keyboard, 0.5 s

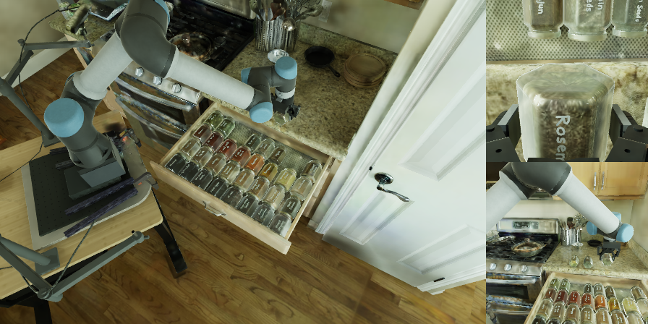R 168 926 830, 9 99 15, -84 -1 54, 62. Camera 1017, -1 84 53, 100 1 0

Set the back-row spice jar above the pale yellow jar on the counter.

> d5 f44 w10 x40
